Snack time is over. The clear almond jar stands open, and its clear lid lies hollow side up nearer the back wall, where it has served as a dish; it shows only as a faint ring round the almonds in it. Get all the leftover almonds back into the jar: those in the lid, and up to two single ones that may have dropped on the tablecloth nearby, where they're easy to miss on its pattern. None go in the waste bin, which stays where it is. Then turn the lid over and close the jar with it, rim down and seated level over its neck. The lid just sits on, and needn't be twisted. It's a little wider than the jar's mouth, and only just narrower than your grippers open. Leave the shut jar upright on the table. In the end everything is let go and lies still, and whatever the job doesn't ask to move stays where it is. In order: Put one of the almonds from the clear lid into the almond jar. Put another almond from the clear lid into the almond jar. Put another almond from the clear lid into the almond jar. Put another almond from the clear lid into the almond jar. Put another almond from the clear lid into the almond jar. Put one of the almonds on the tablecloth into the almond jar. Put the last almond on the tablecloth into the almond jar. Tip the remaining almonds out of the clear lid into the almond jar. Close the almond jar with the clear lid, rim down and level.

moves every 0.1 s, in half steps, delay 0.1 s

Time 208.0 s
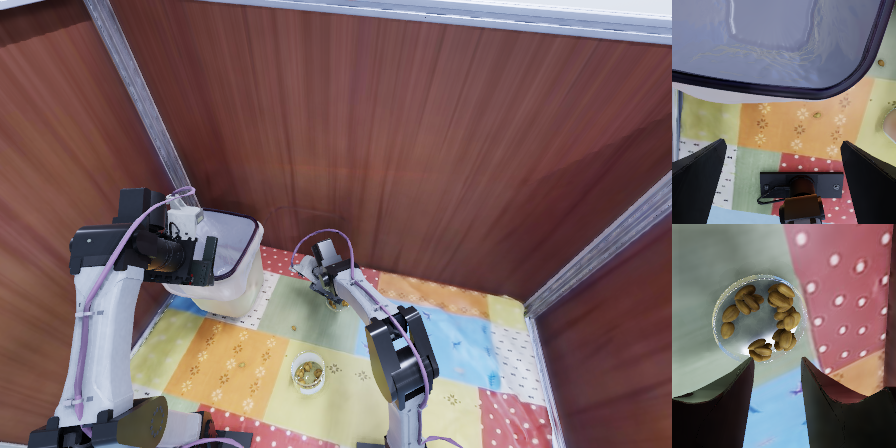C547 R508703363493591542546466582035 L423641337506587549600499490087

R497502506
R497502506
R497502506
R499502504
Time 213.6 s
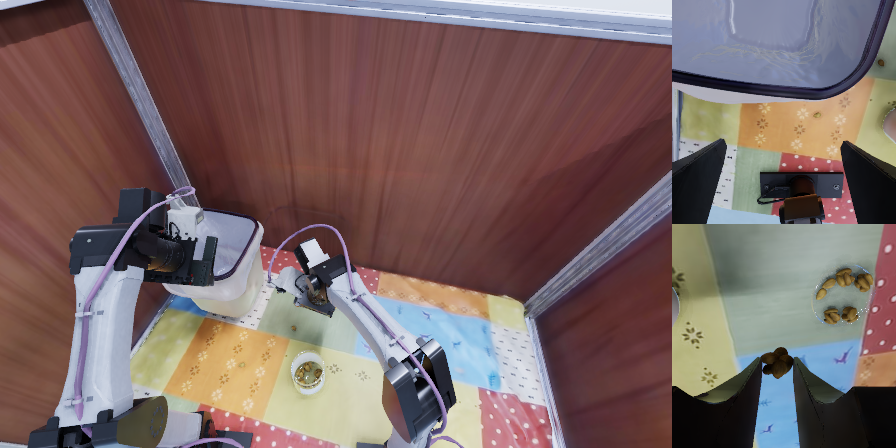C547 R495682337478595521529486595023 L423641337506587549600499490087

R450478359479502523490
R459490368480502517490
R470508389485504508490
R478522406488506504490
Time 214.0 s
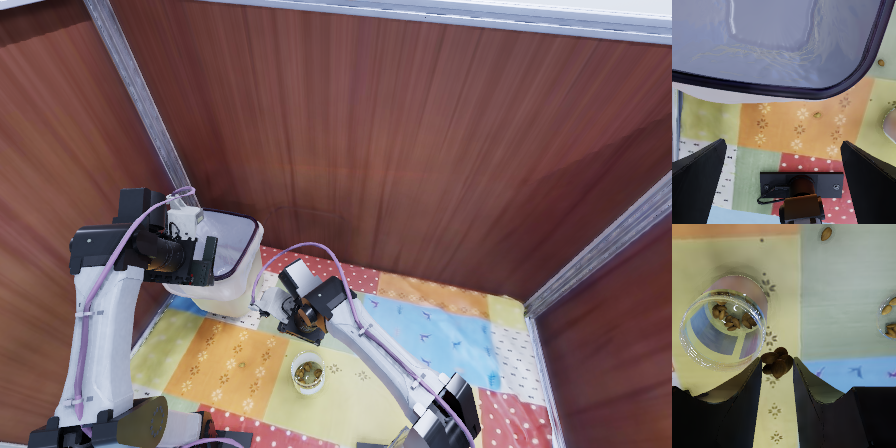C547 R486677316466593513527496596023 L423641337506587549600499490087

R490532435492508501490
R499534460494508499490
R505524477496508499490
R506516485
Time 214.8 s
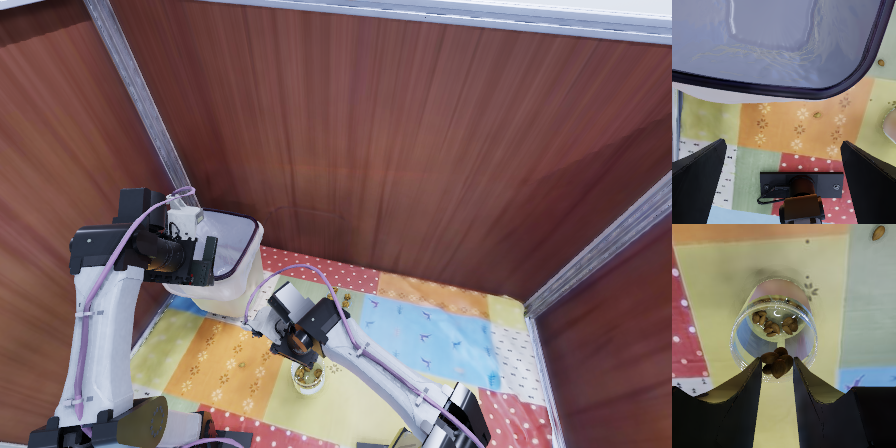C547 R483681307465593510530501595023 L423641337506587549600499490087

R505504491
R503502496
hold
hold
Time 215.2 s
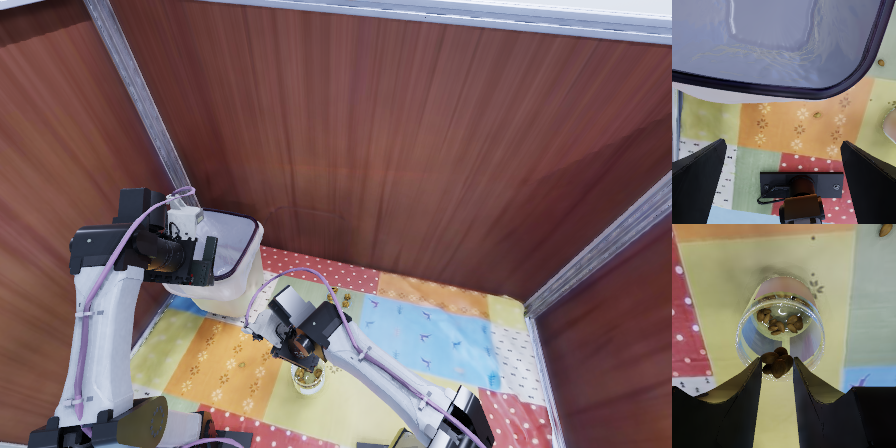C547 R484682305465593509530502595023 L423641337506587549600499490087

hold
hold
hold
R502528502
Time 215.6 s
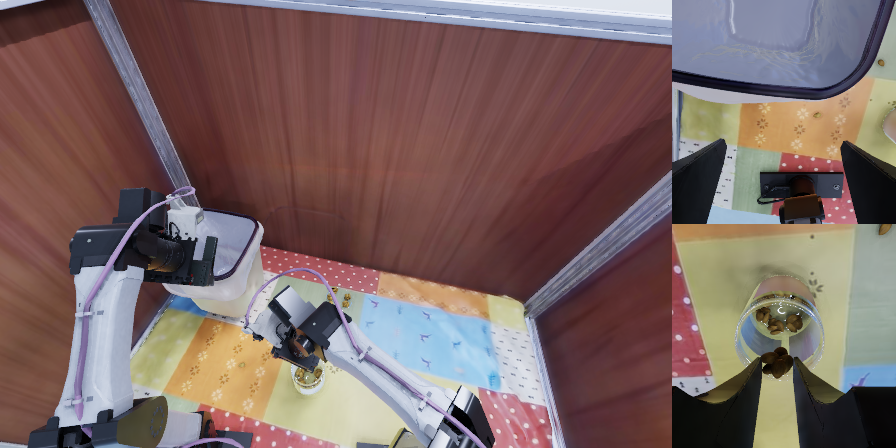C547 R484682305466593510530501595023 L423641337506587549600499490087

R504556503
R508576499
R510578497
R508562499
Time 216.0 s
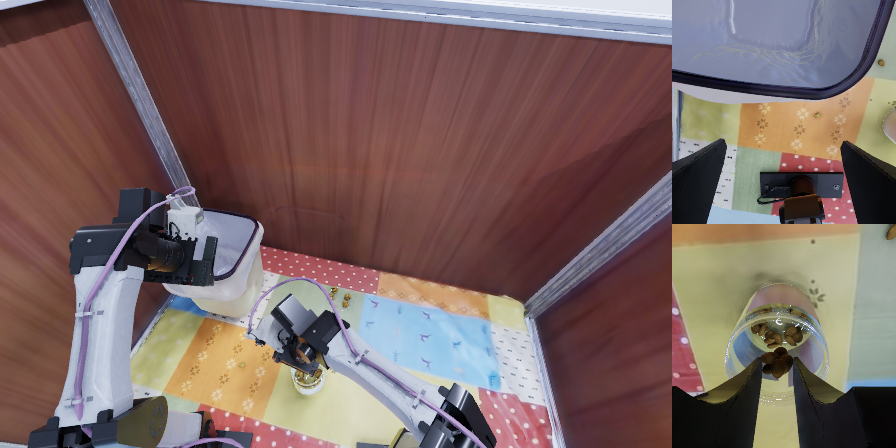C547 R484692306464593511530500595023 L423641337506587549600499490087

R508550499
R504530501
R504520499
R504514501
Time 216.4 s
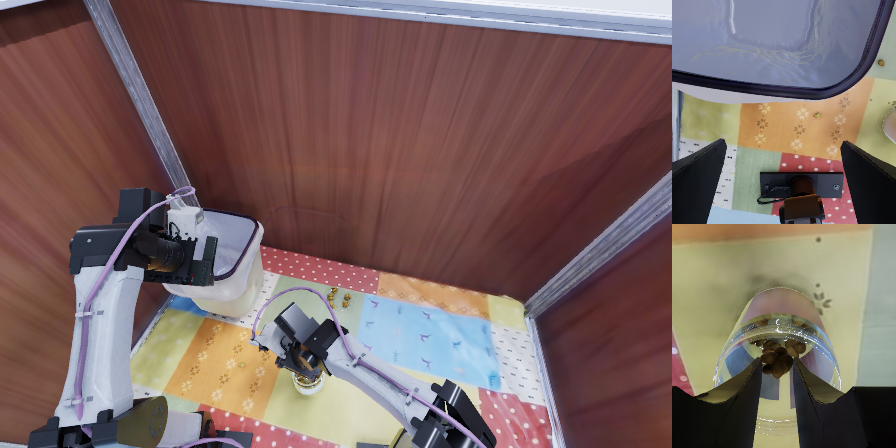C547 R484697305464593511530500595023 L423641337506587549600499490087

R504514501
R504512501
R502512502
R502512502
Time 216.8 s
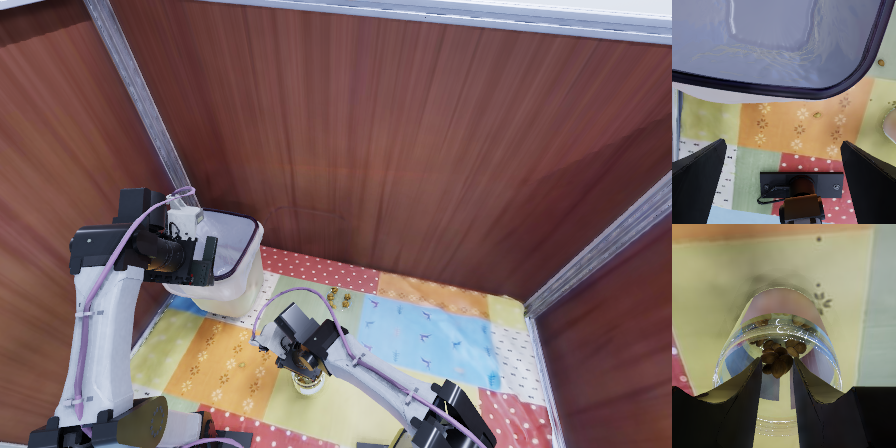C547 R484697305464593511530500595023 L423641337506587549600499490087

R502508502
R502504502
hold
hold
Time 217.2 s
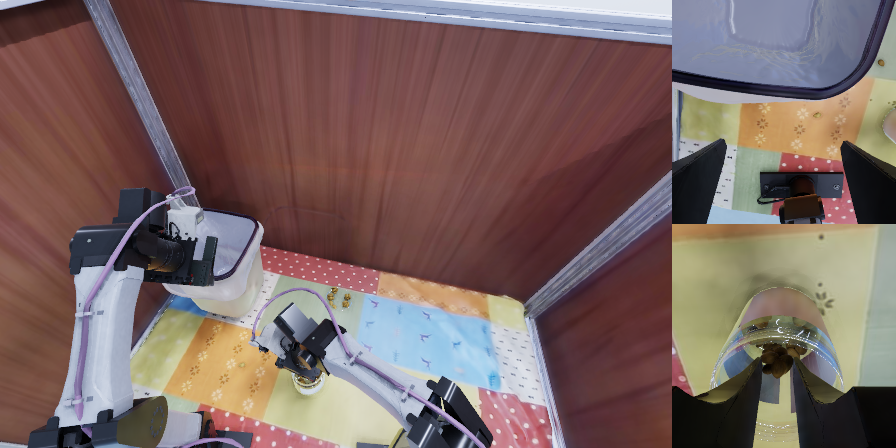C547 R484698305465593510530501595023 L423641337506587549600499490087

hold
R502500502500500500514
R500500502500500500510
R500500502500500500508
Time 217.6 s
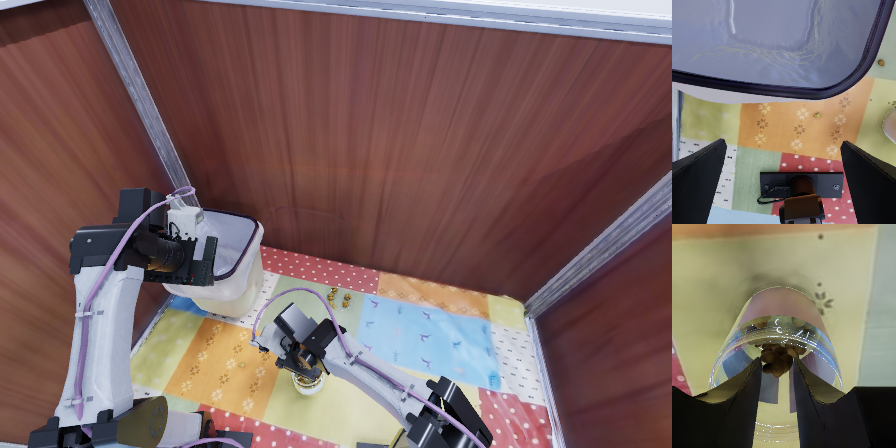C547 R485698305466593510530501596033 L423641337506587549600499490087

hold
hold
hold
R500492500
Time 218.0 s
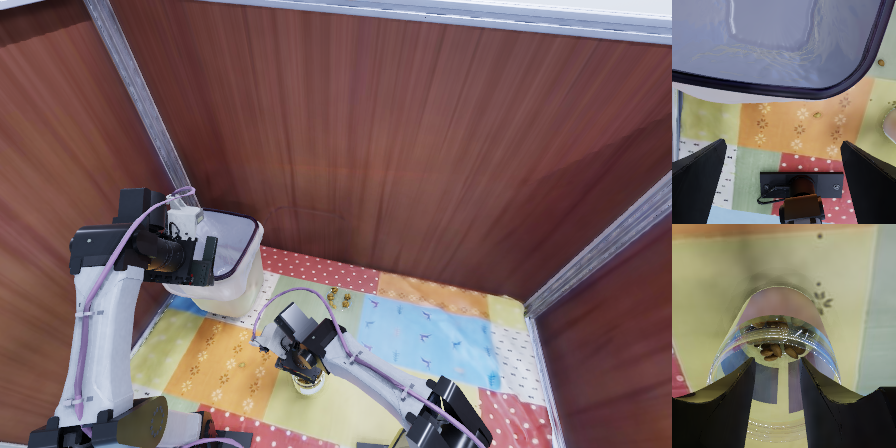C547 R485699305466593510530501596033 L423641337506587549600499490087

R500486500
R498466500
R498448500
R492420513504498503500
R491404521509496505500
R499412553513488504500
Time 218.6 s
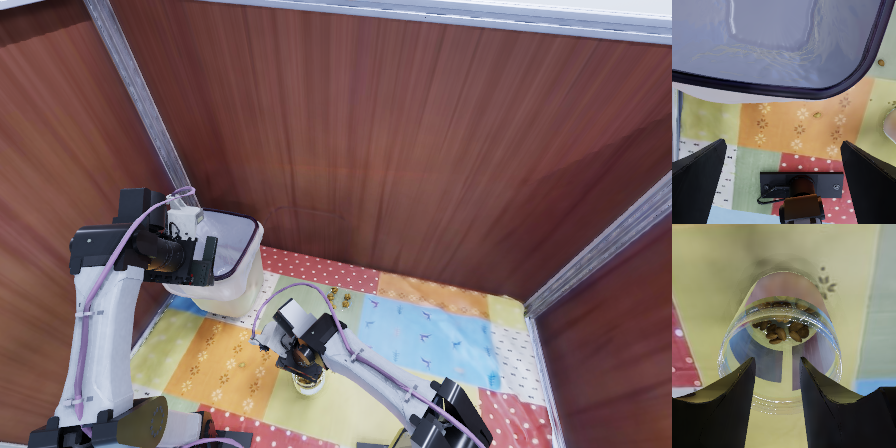C547 R486691305469595507529502596033 L423641337506587549600499490087

R510430577515482504500
R526458612520468499500
R535476629522454495500
R538490640526440495500
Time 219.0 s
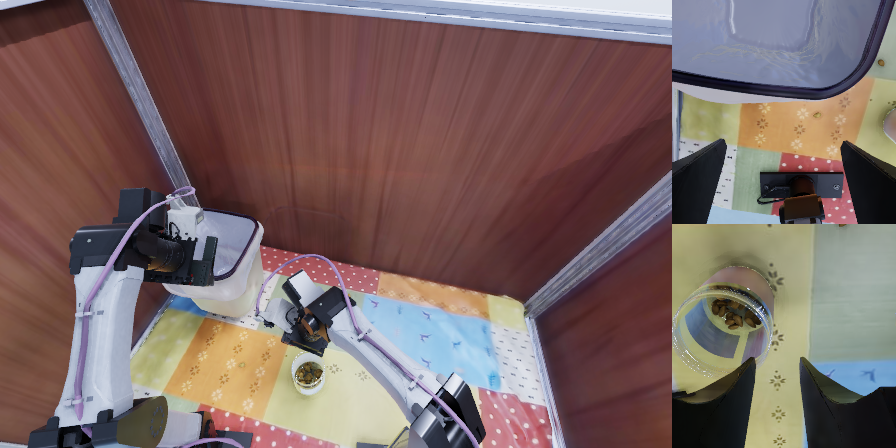C547 R490684319469594512524495597033 L423641337506587549600499490087

R537498646530430496500
R535510645534426498500
R529516649536422501500
R524526640534426502500
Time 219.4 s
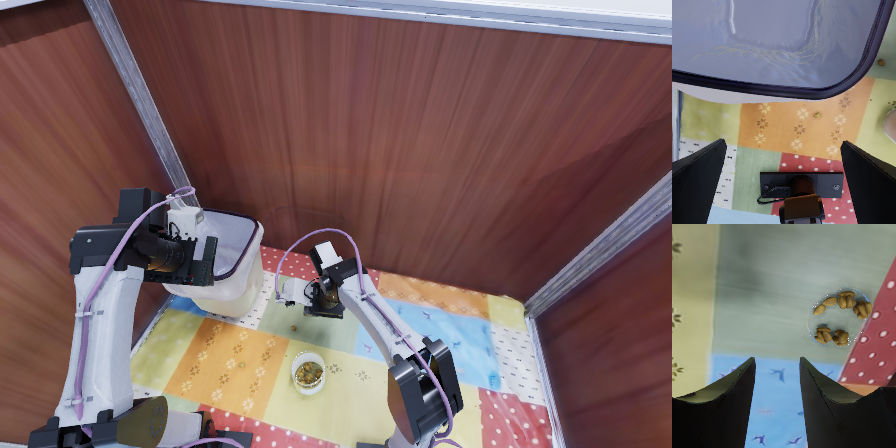C547 R501689346470594516493481598033 L423641337506587549600499490087

R521534630531432504500
R509540602525444507500
R500542581521452507500
R490532550515464508500
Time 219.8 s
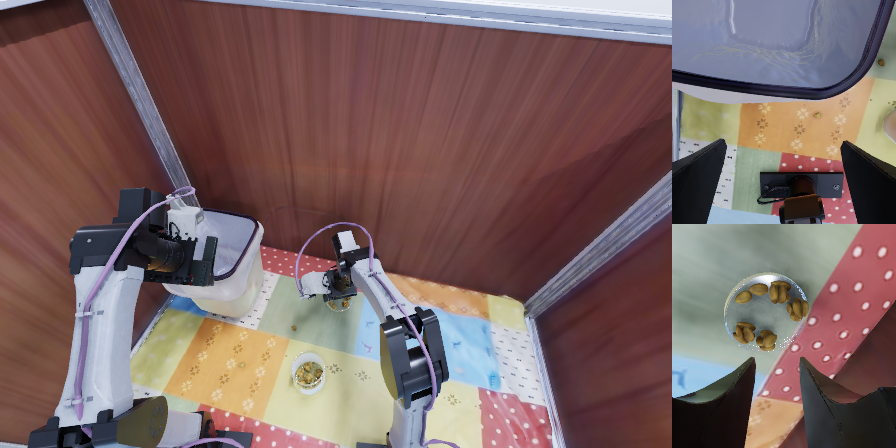C547 R508699364466592519468470590033 L423641337506587549600499490087

R484526530511474509500
R482510514507484507500
R484506500501490506500
R487508492497494506500
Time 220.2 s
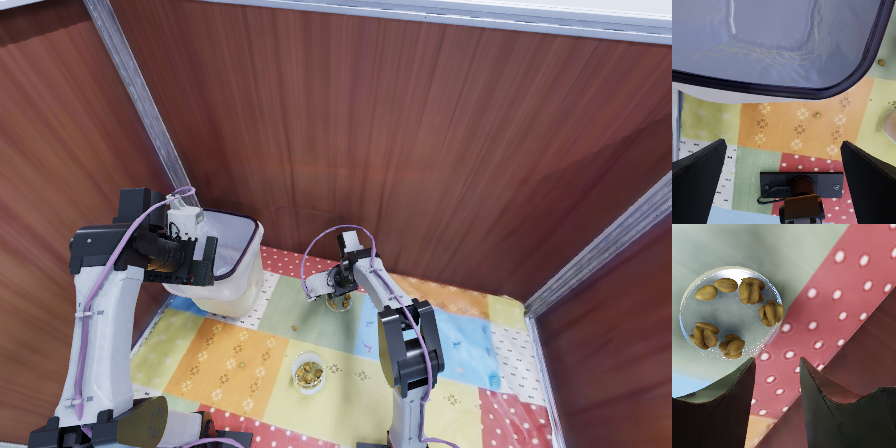C547 R507702369463590521460464585033 L423641337506587549600499490087

R489508491497496506500
R489508491495496505500
R489506493497496504500
R491504495497498504500
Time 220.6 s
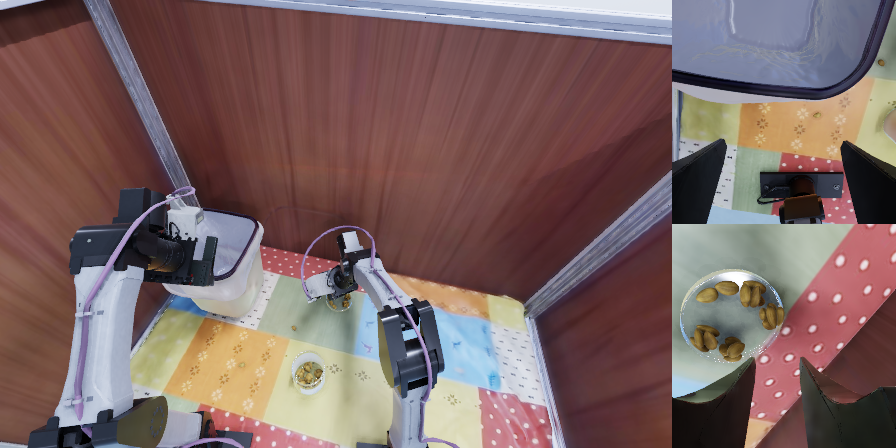C547 R507702368462590520459464584033 L423641337506587549600499490087

R493502495
R496502497
R498502496
hold
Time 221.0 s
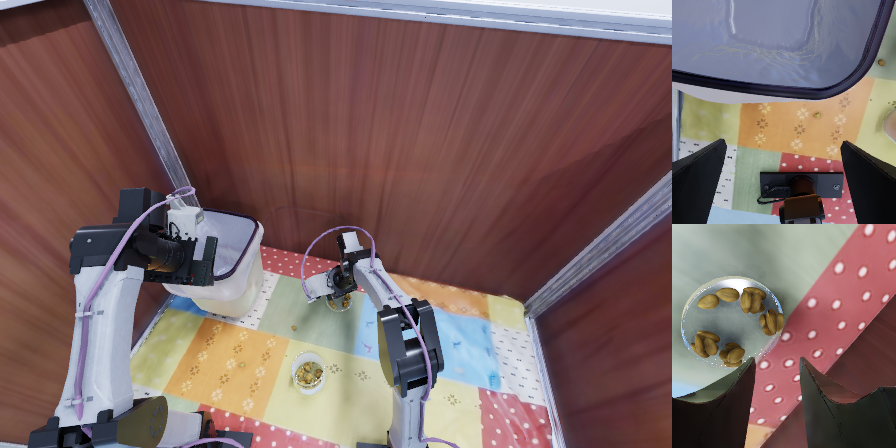C547 R506702368460590519459464584033 L423641337506587549600499490087

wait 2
R494514499501502494500
R488526500504506485500
R488540504507510479500
R489546505509512475500
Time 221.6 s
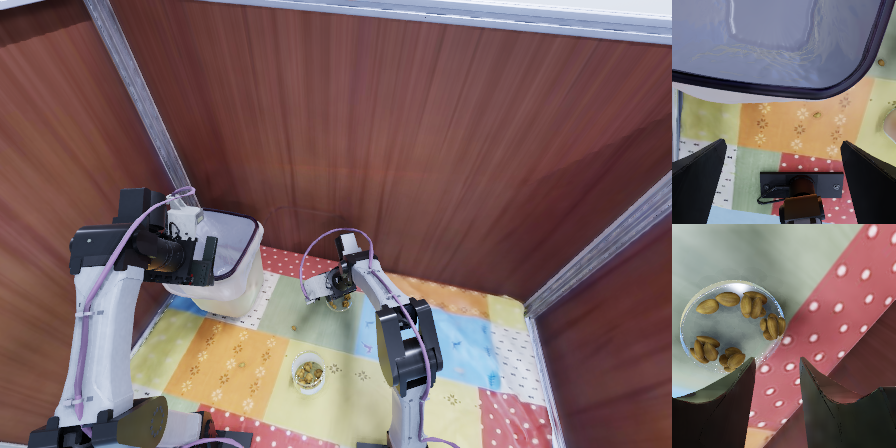C547 R504705368462590520459464584033 L423641337506587549600499490087

R497542508508512481500
R505536511504510485500
R508526513503508490500
R504518514503506494500
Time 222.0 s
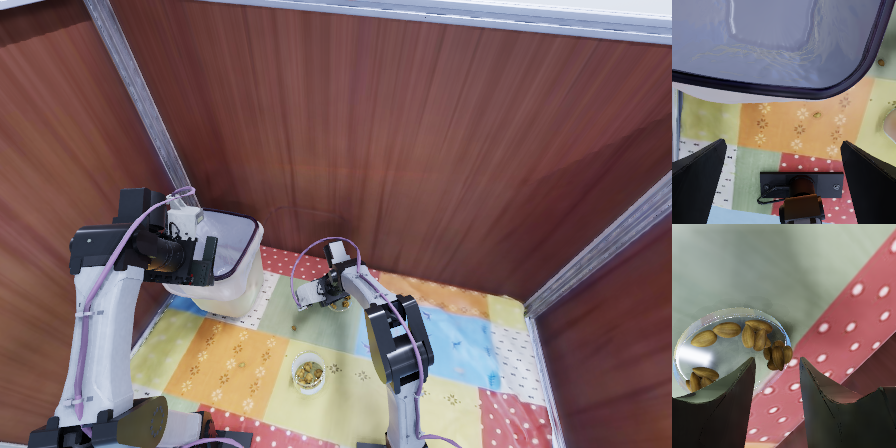C547 R503712369469592523458465584033 L423641337506587549600499490087

R502506512505506495500
R499498510505504495500
R501496508505504495500
R501496506505504495500
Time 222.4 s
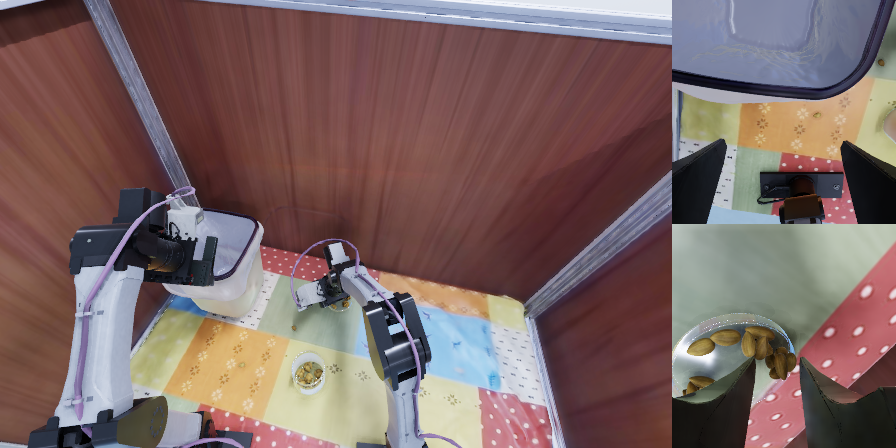C547 R503714369470593523459466585033 L423641337506587549600499490087

R499496506505502495500
R499496506505502495500
R501496504
R502496504
hold
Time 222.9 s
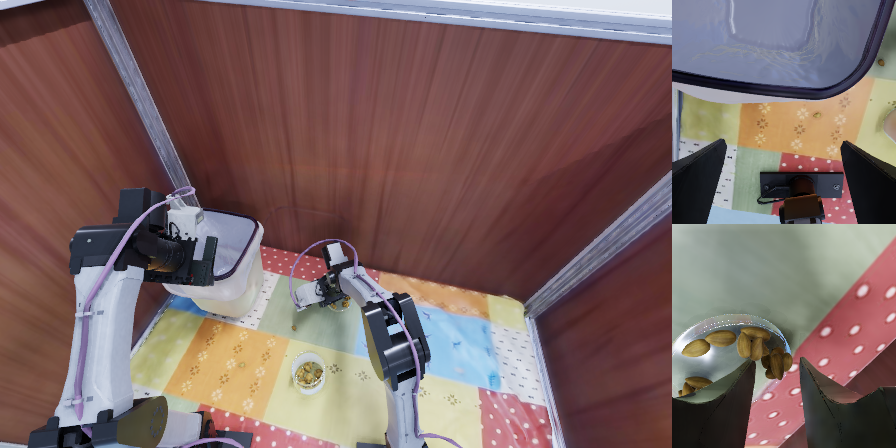C547 R503714370472593525459465584033 L423641337506587549600499490087

hold
hold
hold
hold
R498496500500500502467
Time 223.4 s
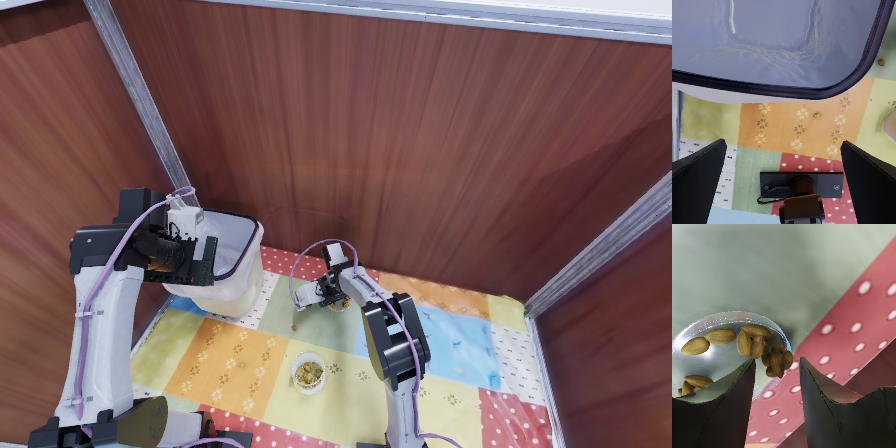C547 R503714370473593525459465584033 L423641337506587549600499490087

R498496500500500502467
R498498500500500502479
R498498500500500502479
R498496500500500502479
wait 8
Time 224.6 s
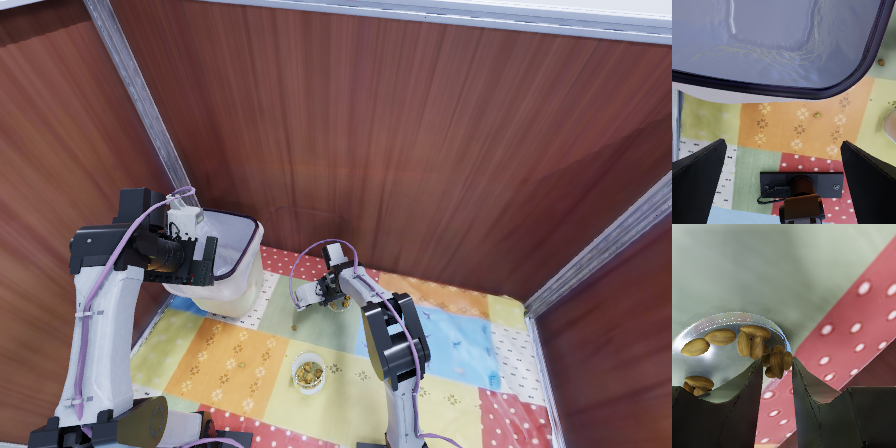C547 R503714370472593525459465584021 L423641337506587549600499490087

hold
R502490498
R503484496
R505470491
R508456485
R504430467498500500490
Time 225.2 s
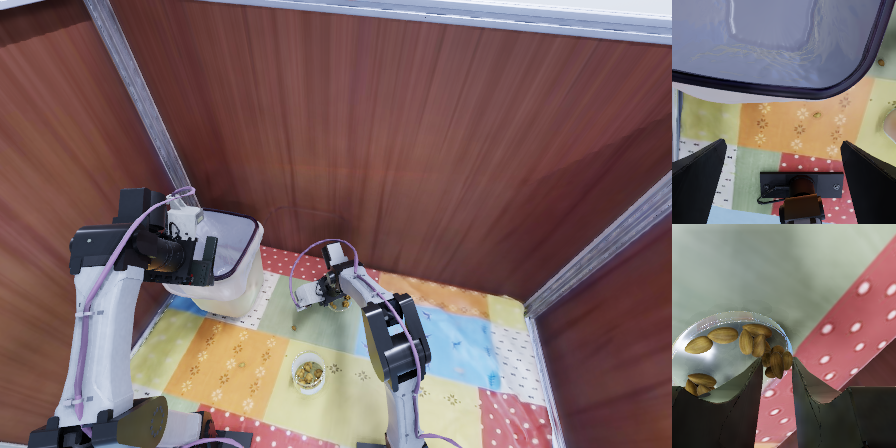C547 R503713369472593525459465585021 L423641337506587549600499490087

R498412452494500501490
R482398424488502504490
R464388406487502506490
R448386394485504510490
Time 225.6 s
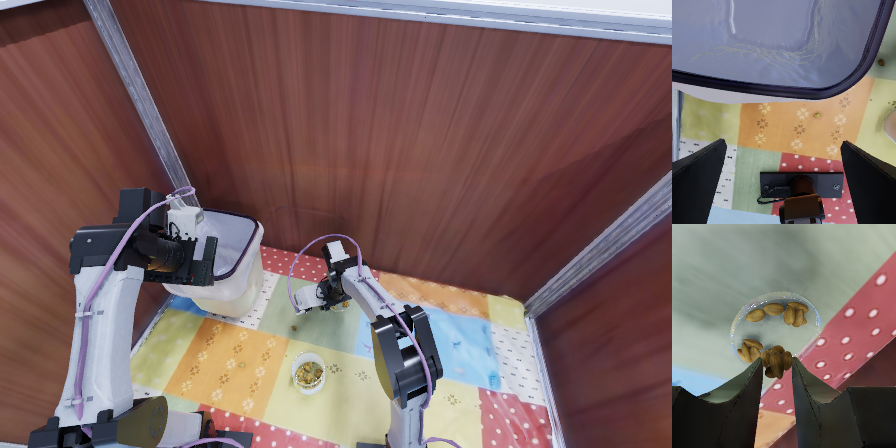C547 R503700354474596513459477588021 L423641337506587549600499490087

R443390386483508510490
R444406378479510511490
R443418372475512511490
R442436366475512513490
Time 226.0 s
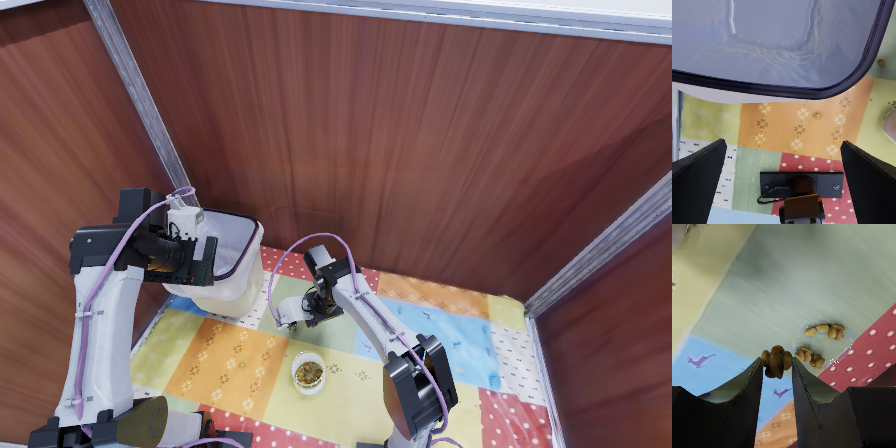C547 R496687334472596502460487591021 L423641337506587549600499490087

R440448363475512513490
R451478373477512511490
R465512384476512505490
R483550417478510501490
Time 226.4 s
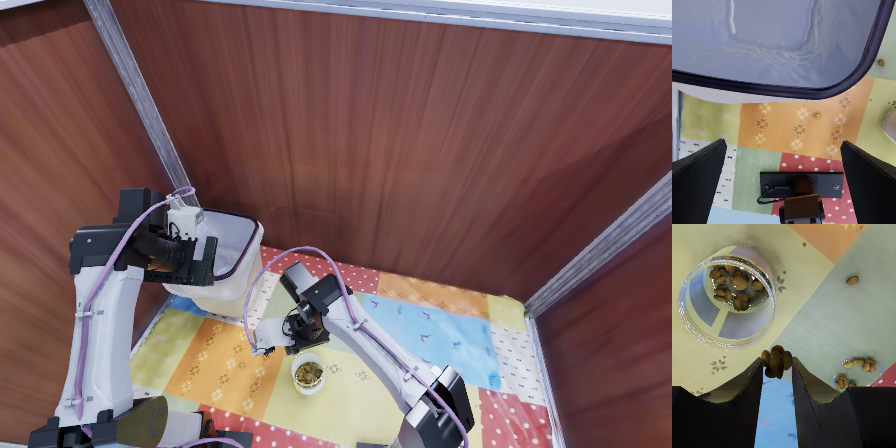C547 R486680313467594493462494592021 L423641337506587549600499490087

R488570451484510500490
R499578474490508499490
R502574484494504499490
R503558490
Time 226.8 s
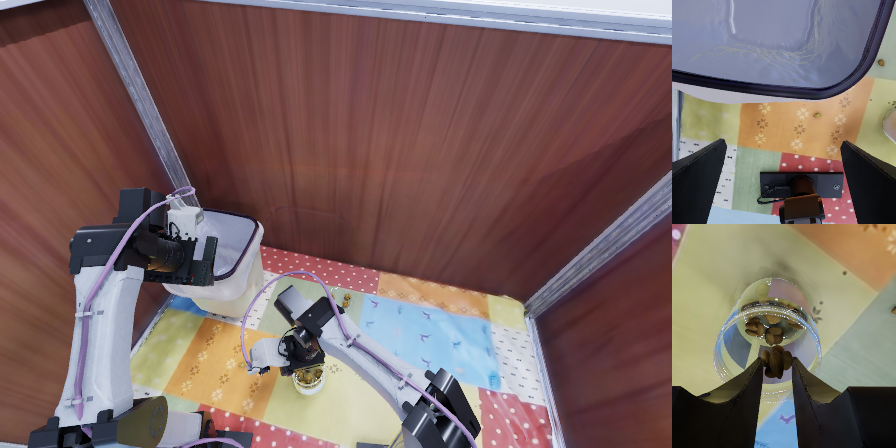C547 R484691305465593488466500594021 L423641337506587549600499490087

R501544492
R499526494
R501516494
R499510494
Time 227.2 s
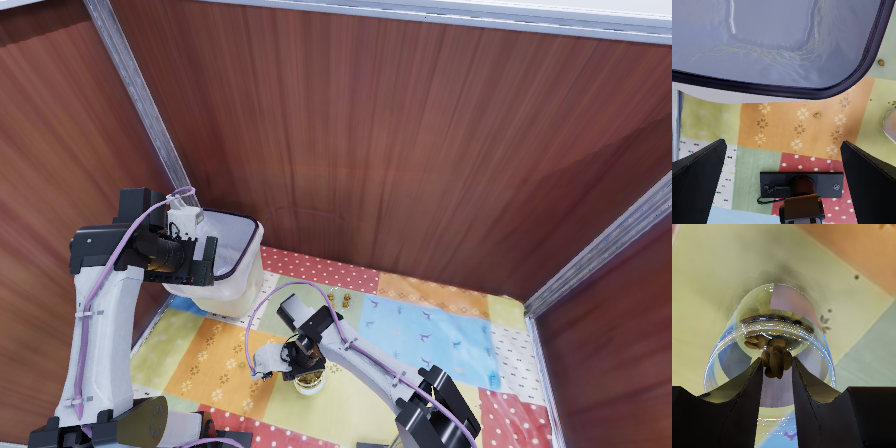C547 R485697305465593488467500594021 L423641337506587549600499490087

R499508494
R499508496
R499508496
R499508496
R500506498
R500506498
R500504500
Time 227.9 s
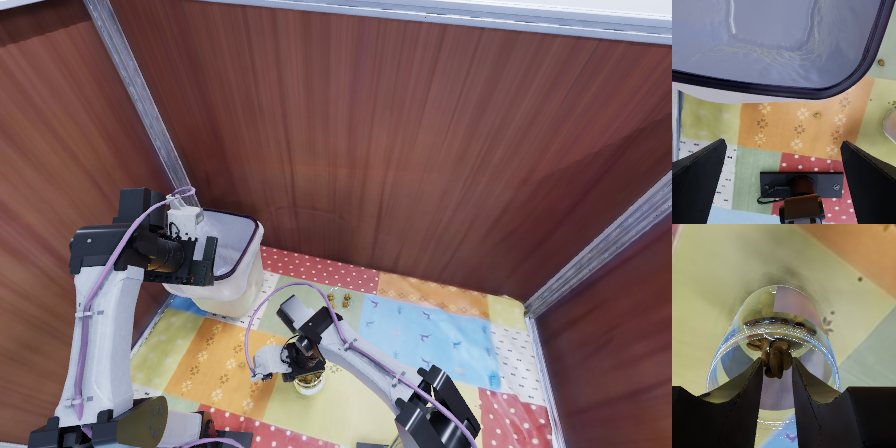C547 R485698304465593487467501594021 L423641337506587549600499490087

R500504500
hold
hold
hold
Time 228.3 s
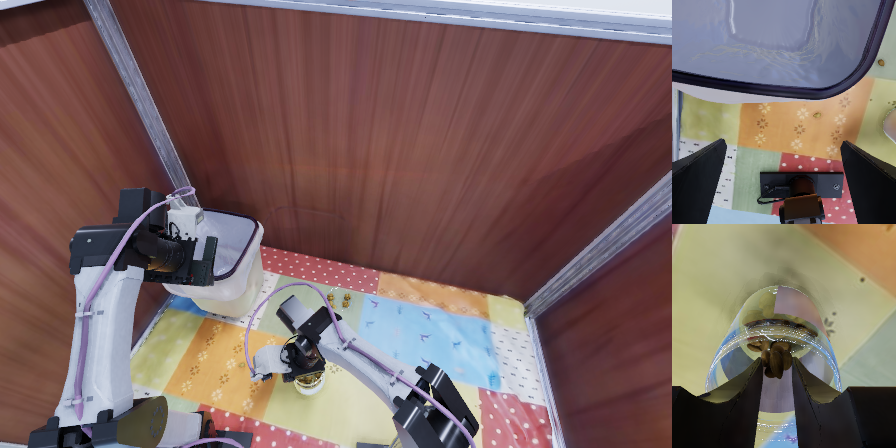C547 R485698304466593487467501594021 L423641337506587549600499490087

hold
R500500500500500500514
R500500500500500500507
R500500500500500500505
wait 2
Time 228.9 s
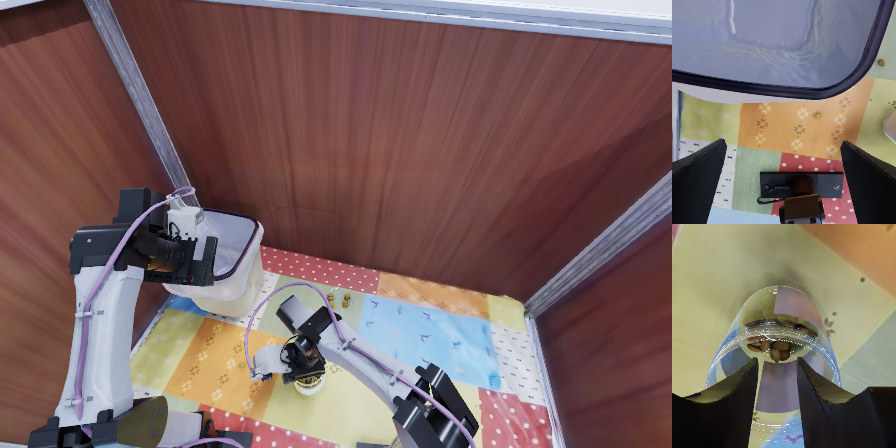C547 R485699304466593487467501594028 L423641337506587549600499490087

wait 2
R500492500
R500486500
R498466500
R496444502
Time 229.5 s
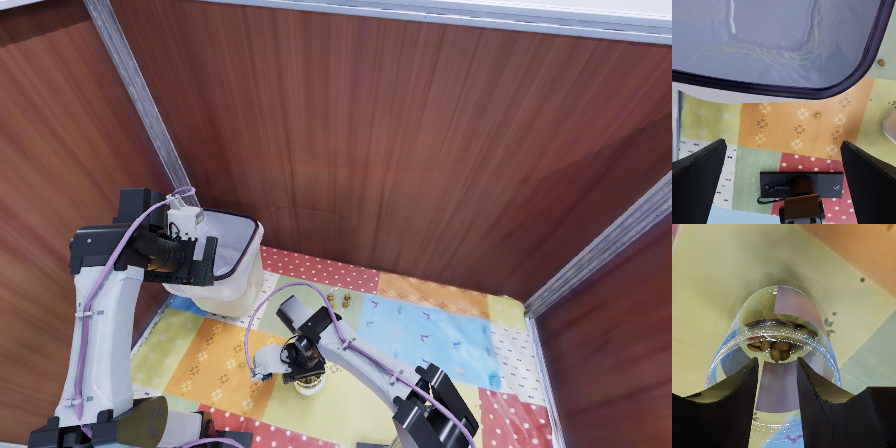C547 R485698304466593486467502594028 L423641337506587549600499490087

R492420515
R493406525507502505500
R509418555507504505500
R523434582508504503500
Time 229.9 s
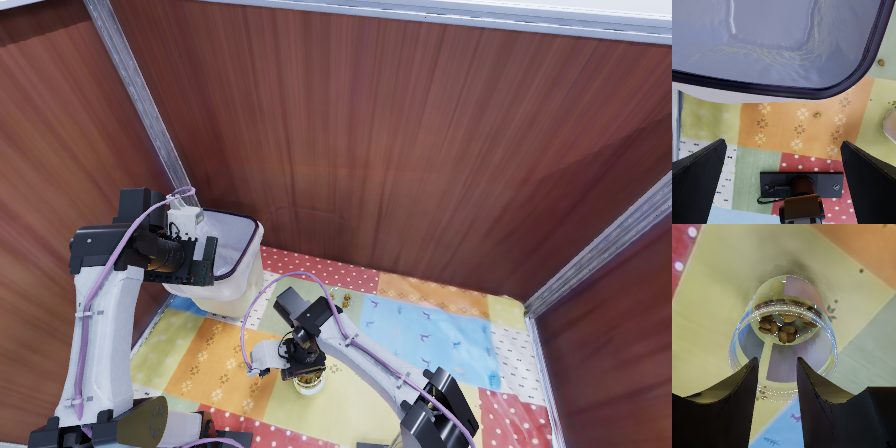C547 R485688304468593484467504594028 L423641337506587549600499490087

R546462621508508501500
R557478642508508499500
R566492655508508497500
R568502655509508495500
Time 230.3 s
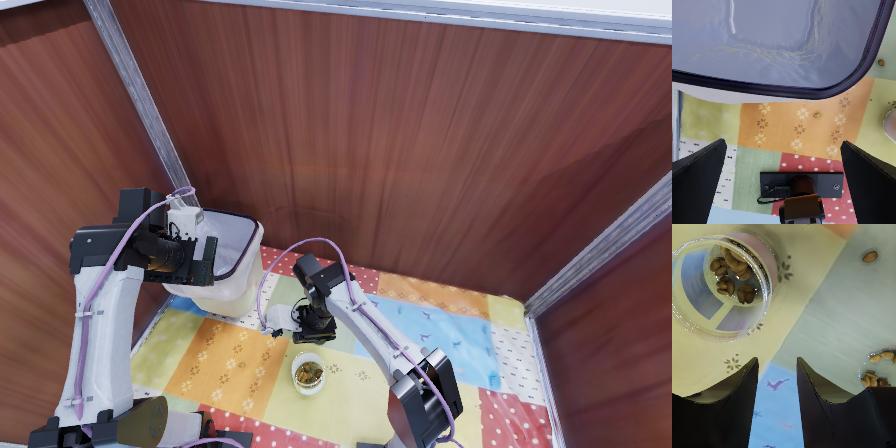C547 R493684322468594487475505597028 L423641337506587549600499490087

R570514654509508495500
R574522652511508493500
R575534644511508491500
R574544634509508489500
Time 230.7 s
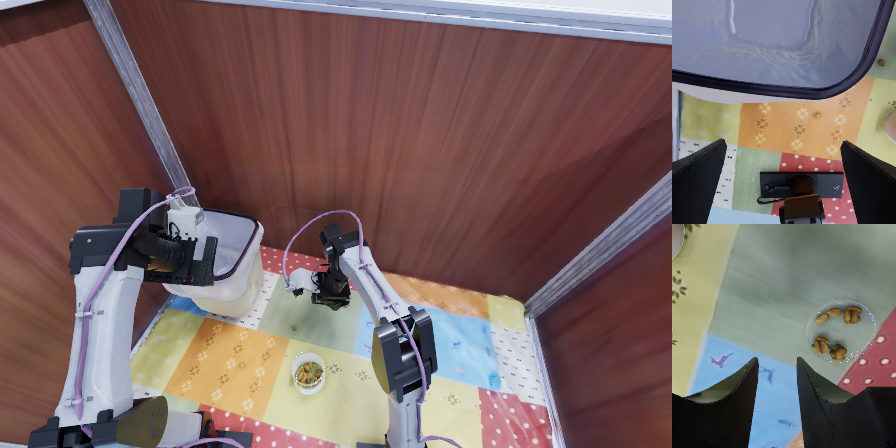C547 R504690350468594491484504599028 L423641337506587549600499490087

R562550607507506489500
R555552584507504489500
R539542555507502491500
R529530541507500493500
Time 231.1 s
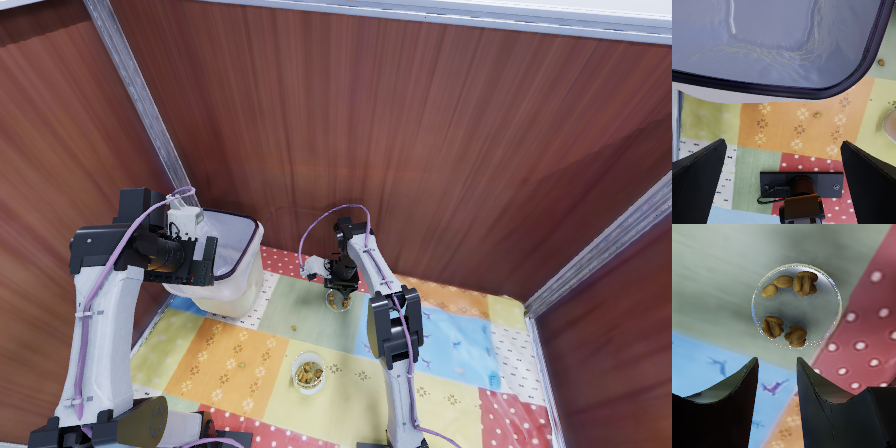C547 R510700361471595491488506599028 L423641337506587549600499490087

R522512527507500495500
R521500522507500495500
R522496517507500495500
R522496515505502495500
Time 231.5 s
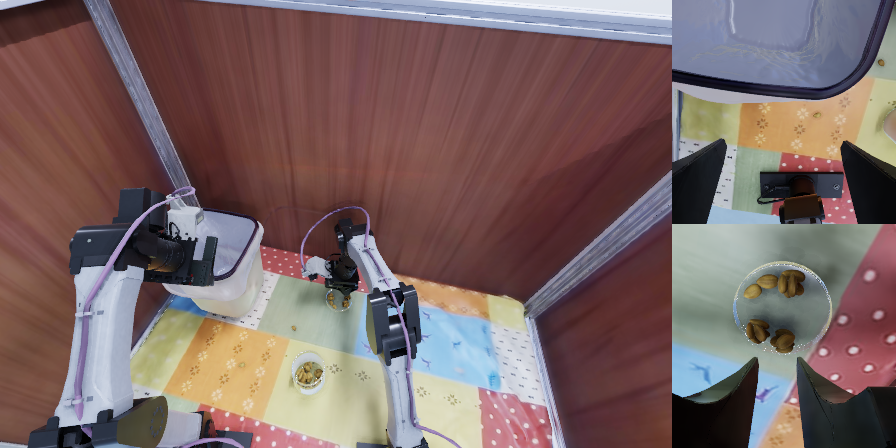C547 R511703364471595492487505599028 L423641337506587549600499490087

R522496513505502495500
R522496513503502496500
R520496512503500496500
R511496509
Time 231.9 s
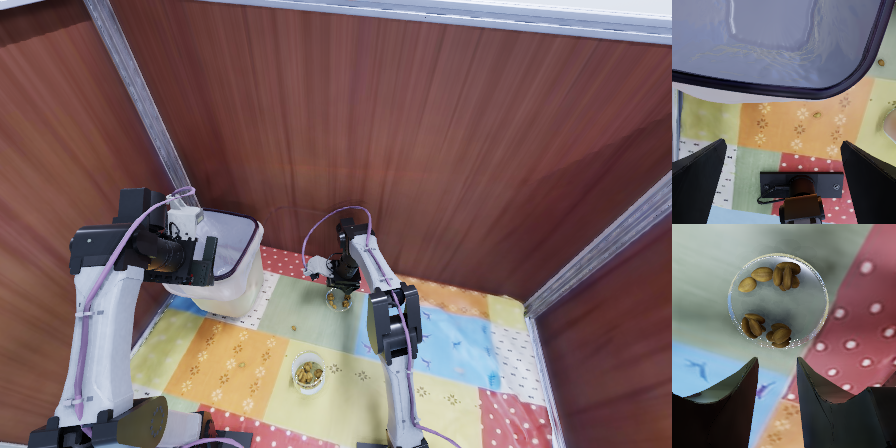C547 R512703365472596493488504599028 L423641337506587549600499490087

R505496505
R501496504
hold
hold
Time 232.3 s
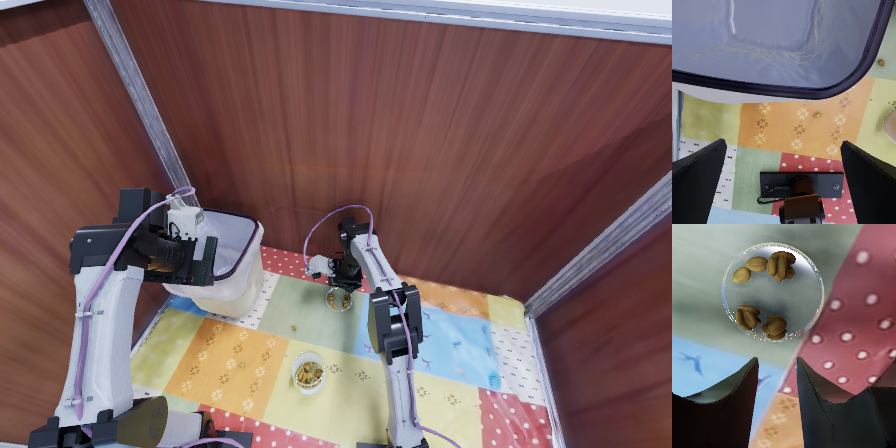C547 R513703366473596495488502599028 L423641337506587549600499490087

hold
hold
hold
hold
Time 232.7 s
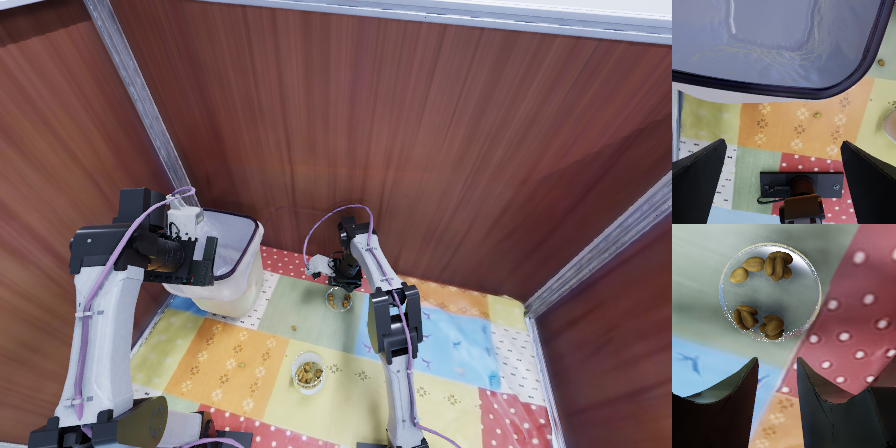C547 R513703366473596495488502599028 L423641337506587549600499490087

hold
R494506501500510500500
R490512501500520500500
R488518498498534500500
R487524490496544499500
R488526481492548499500
R487518479492552499500
